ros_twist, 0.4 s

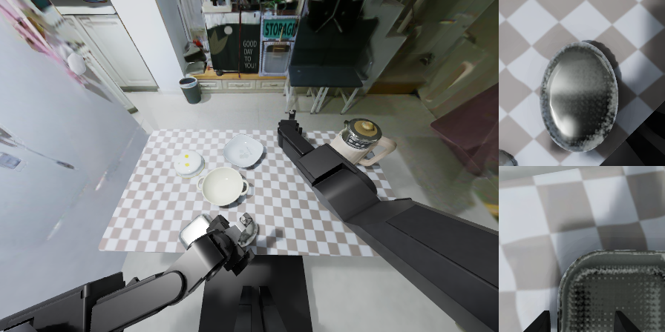R 698 -161 50, 40 -29 -87, -27 -94 19, 36. L 256 71 104, 30 -30 -91, -71 -70 0, 100. Base. Camera 219 26 615, 50 2 -87, 2 -100 -1

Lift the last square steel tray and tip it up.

right_twist: {linear: {x: 0.020, y: -0.022, z: -0.029}, angular: {x: 0.01, y: 0.07, z: -0.04}}
right_gripper: {position: 0.032}
left_twist: {linear: {x: 0.000, y: 0.000, z: 0.000}, angular: {x: 0.00, y: 0.00, z: 0.00}}
left_gripper: {position: 0.100}
cmd_vel: {linear: {x: 0.000, y: 0.000}, angular: {z: 0.000}}
